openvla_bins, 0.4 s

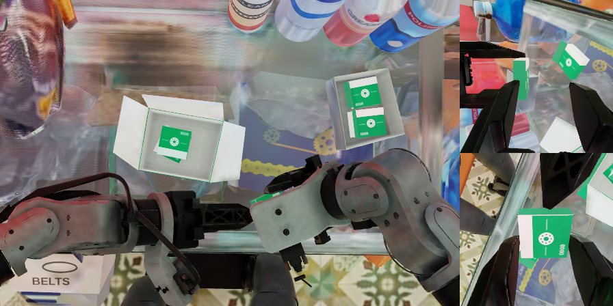R 57 62 604, -50 20 85, -34 -94 2, 37. L 9 76 609, 85 3 52, -52 17 84, 43. Camera 699, 5 -1 -100

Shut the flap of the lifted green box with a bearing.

128 128 128 128 128 128 82 129 127 128 128 128 128 132
